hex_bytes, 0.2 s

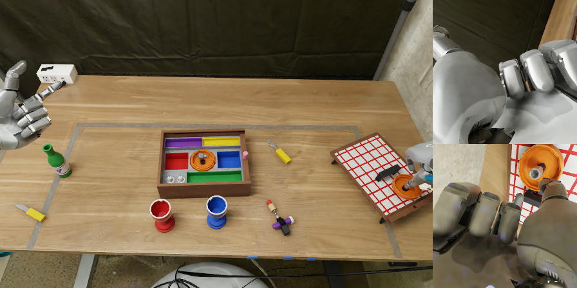R 537 746 444, 35 94 -3, -31 8 -95, 30, tips -64 -144 227, -60 -184 228, -31 -147 129, -10 -149 125, 9 -156 118. L -355 448 497, 75 -40 53, 15 88 45, 95, tips -64 112 217, -67 226 217, -20 149 122, 1 151 118, 20 157 110. Camera 889, 0 80 59, 100 0 0

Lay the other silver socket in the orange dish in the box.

7EF7EB8DE82381080DA60800800800800800800800800800800800800800800800800800800800800800000800800800800800800800800800800800800800800800
